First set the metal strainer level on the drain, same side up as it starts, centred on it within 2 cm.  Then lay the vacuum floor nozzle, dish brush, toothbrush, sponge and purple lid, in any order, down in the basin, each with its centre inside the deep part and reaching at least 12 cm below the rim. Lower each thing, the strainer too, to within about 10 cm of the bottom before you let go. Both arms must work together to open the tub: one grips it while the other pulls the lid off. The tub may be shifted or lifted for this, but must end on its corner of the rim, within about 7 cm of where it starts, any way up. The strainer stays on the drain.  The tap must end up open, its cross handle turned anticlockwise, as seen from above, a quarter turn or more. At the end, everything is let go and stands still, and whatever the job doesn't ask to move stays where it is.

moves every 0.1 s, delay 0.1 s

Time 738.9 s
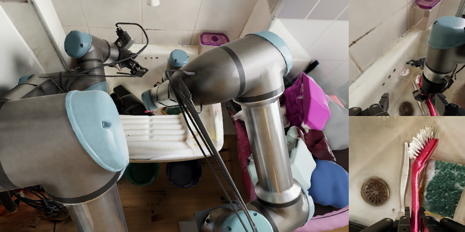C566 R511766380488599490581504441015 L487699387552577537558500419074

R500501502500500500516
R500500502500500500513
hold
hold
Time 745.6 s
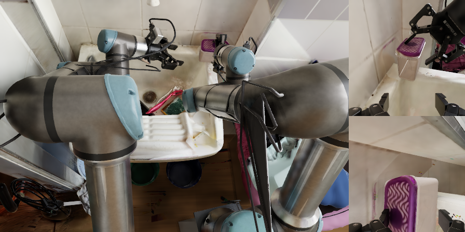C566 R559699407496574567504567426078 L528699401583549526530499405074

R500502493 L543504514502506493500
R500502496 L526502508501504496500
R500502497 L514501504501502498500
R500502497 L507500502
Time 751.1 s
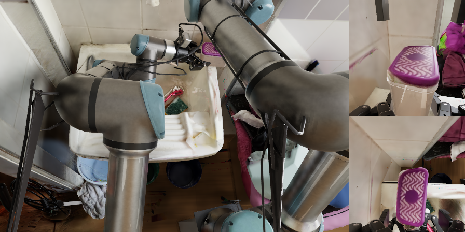C566 R555679403500600500509500400077 L554705404588543521523499403059

L499498501
hold
hold
hold
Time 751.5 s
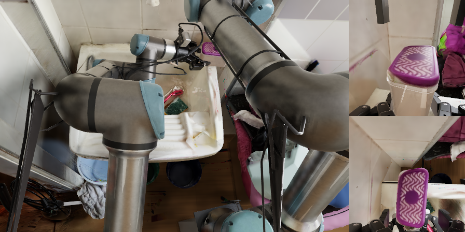C566 R555679404500600500509500400077 L554704404588543521523500403059

hold
R500508500500502500500
R499515501500505500500
R499527501499506500500
R499537500499506500500
R500537500499504500500
R500535499
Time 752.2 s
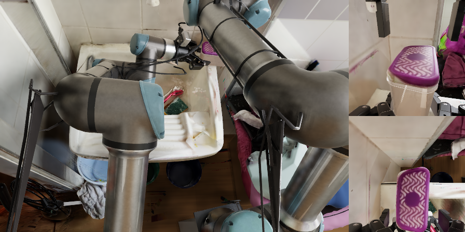C566 R555685404500600500505500400077 L554704404588543521523500403059

R500527499
R500521499
R500514499
R500509499
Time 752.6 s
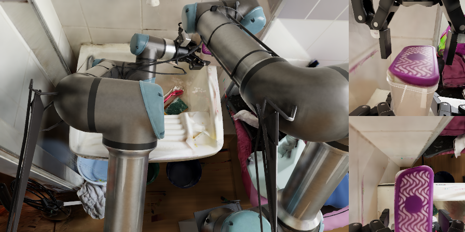C566 R555691404500600500504500400077 L554704404588543521523500403059

R500506499
R500504499
R500503499
hold
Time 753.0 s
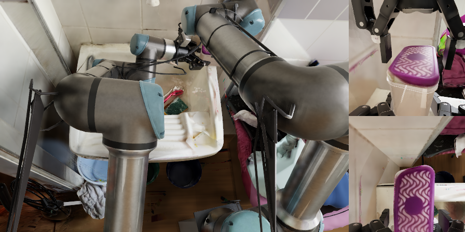C566 R555692404500600500504500400077 L554705404588543521523500403059

hold
hold
hold
R500499500500500500460
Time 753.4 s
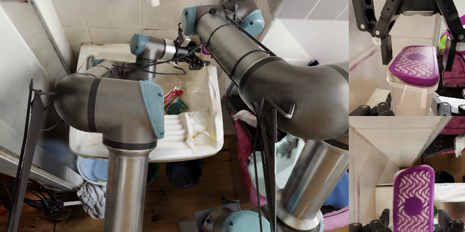C566 R555693404500600500504500400077 L554705404588543521523500403059

R500499500500500500460
R500499500500500500460
hold
R500499500500500500460
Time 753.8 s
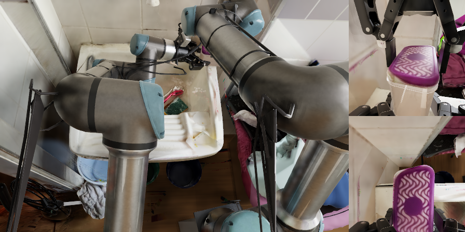C566 R555693404500600500504500400061 L554705404588543521523500403059

R500499500500500500460
R500499500500500500460
R500499500500500500460
hold
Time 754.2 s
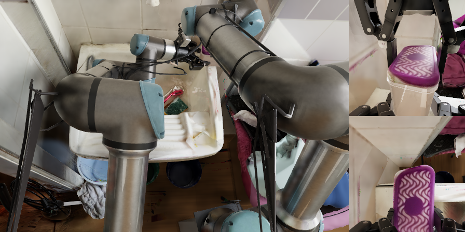C566 R555693404500600500504500400061 L554705404588543521523500403059

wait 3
R500498500
R500497500
R500492500
R500487500
R500475500
R500464501
R500460501 L499502500
R500459502 L498505500
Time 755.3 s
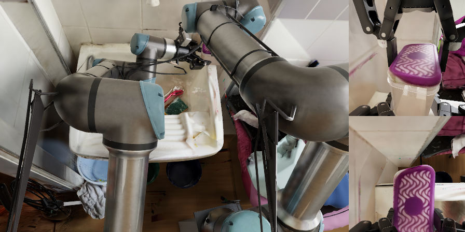C566 R555688403500600499504499400061 L554704404588542521523500403059

R500469502 L499503499
R500481501
R500488501
R500493501
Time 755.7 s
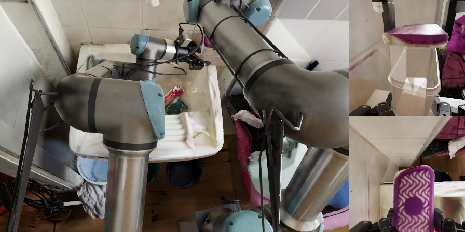C566 R555681404500600499504499400061 L554704404588543521523500403058

R500496501
R500497501
hold
hold
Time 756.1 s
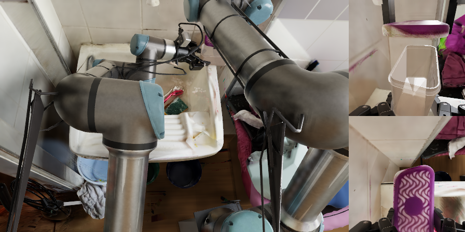C566 R555680404500600500504500400061 L554705404588543521523500403058

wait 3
L500500503500499501490
L500500506500498503490
L499500512500496505490
L500500518500495508490
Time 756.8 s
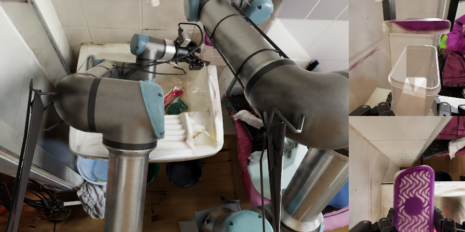C566 R555680404500600500504500400061 L554705405587543521524500403058

L501501516500495507490
L501502513500496506490
L501500508500498503490
L501499504
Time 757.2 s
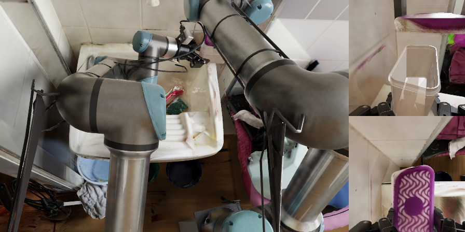C566 R555680404500600500504500400061 L553706408584549525528501404058

L501499502
hold
L501500500500500500514
L501500500500500500513
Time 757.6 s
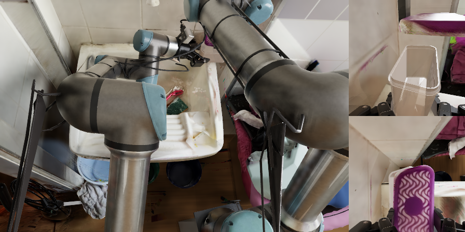C566 R555680404500600500504500400061 L553706409583549525528501404058

L501500500500500500513
L501500500500500500513
L501500500500500500513
hold
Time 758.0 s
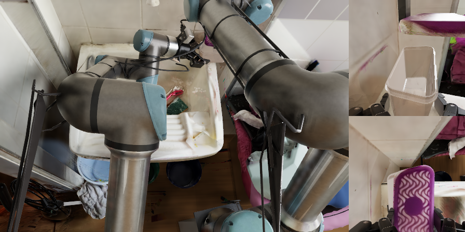C566 R555680404500600500504500400061 L554706409583549525528501404071

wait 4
L494499499
L489497497
L473494494
L459489490
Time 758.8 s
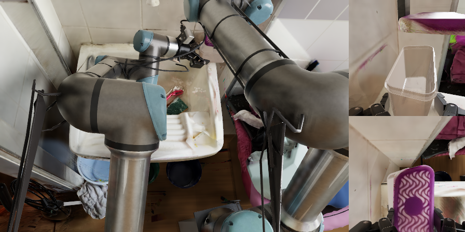C566 R555680404500600500504500400061 L552707408583549525528501404071

R496501496500497500490 L442484481499497502500
R492502492500495500490 L429481473498494504500
R479505481501487499490 L418477462497489507500
R467506471501480498490 L410475453495486510500
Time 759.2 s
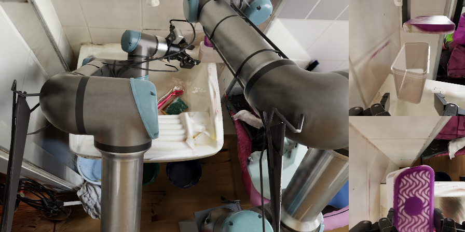C566 R554681403500600499506499400061 L538703404582551527531500405071

R452511458502470497490 L406474447494483511500
R441516447502462496490 L403473443494482512500
R439529444502457496490 L401474441493479513500
R441541444502455497490 L400475440492476513500
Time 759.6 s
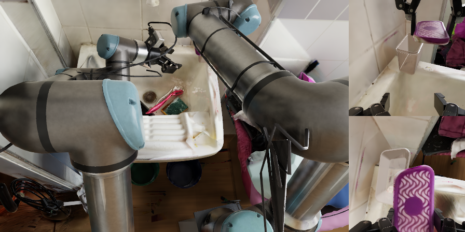C566 R542684392503600501531500405061 L516697391572560535544499410071

R453560452502455497490 L399478440490471514500
R463575459501456498490 L399480440488466514500
R473589467501458498490 L399482442486461514500
R480599472501460499490 L400483442485458514500
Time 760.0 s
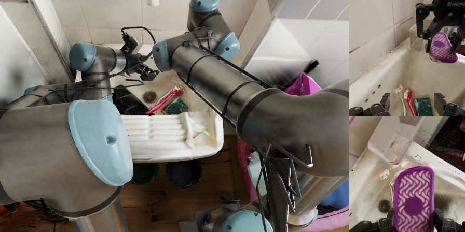C566 R531699381504600504564500423061 L492692377554571545565498424071

R487606476501465499490 L409486448486460513500
R491609480501470499490 L418488453487463511500
R496611483501476499490 L437491463490471509500
R499612486501481499490 L452493472492478507500
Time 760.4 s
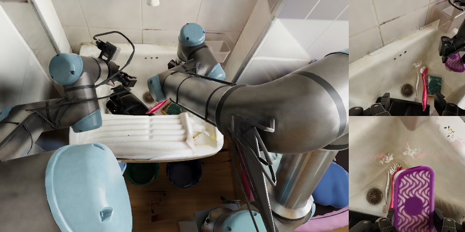C566 R527724376504600505583500444061 L471688365531581550586499449071

R501613488500484500490 L469495481495486504500
R503613490500487500490 L481497488497491502500
R503605492500489500490 L490498493499495501500
R503597493500491500490 L495499496
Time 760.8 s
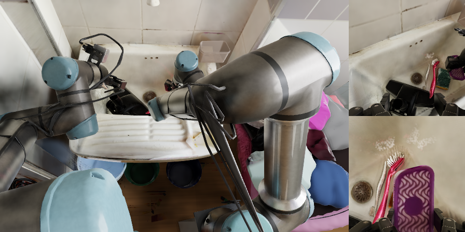C566 R527751374503600506589500455061 L464687361522584550591500459071

R503576495500494500490 L497499498
R501556497500496500490 L498499499
R501536498
R500520499
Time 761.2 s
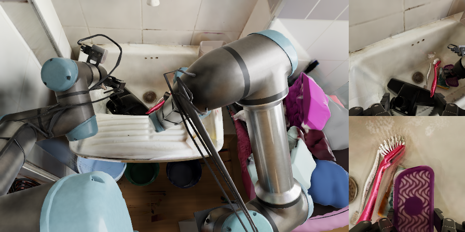C566 R528769372503600506592500460061 L463687361522584550592500460071

R500511500500500500514
R500506501501500500514
R500503501501500500514
R500502501501500500514
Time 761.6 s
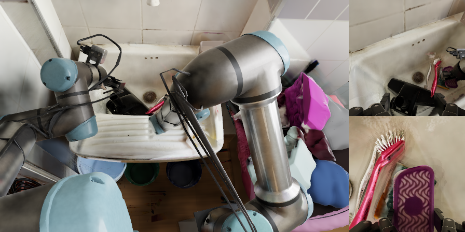C566 R528772372503600506592500460061 L463687361521584550592500460071

R500501501500500500513
hold
hold
hold
